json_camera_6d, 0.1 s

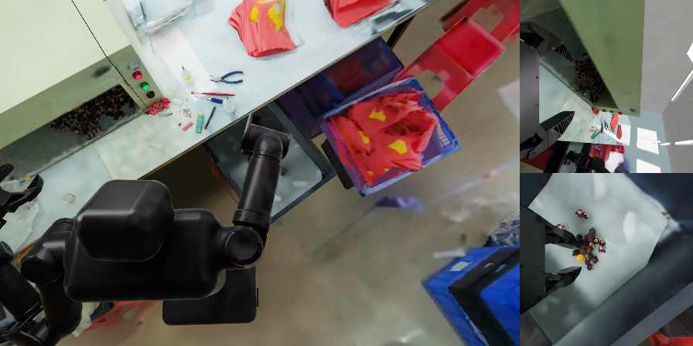R -2 -30 1421, 0 24 97, -99 -12 3, 42. L -720 -18 950, 32 -81 50, 94 33 -6, 94. Camera 1117, 0 -24 -97
{"right": {"position": [-0.002, -0.030, 1.421], "rotation": [-0.122, 0.963, -0.240, -0.992, -0.119, 0.031], "gripper": 0.042}, "left": {"position": [-0.720, -0.018, 0.950], "rotation": [0.113, -0.488, -0.865, 0.942, 0.331, -0.064], "gripper": 0.094}}

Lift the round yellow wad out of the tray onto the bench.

{"right": {"position": [-0.005, -0.028, 1.424], "rotation": [-0.112, 0.964, -0.239, -0.994, -0.109, 0.026], "gripper": 0.027}, "left": {"position": [-0.720, -0.018, 0.950], "rotation": [0.113, -0.488, -0.865, 0.942, 0.331, -0.064], "gripper": 0.094}}
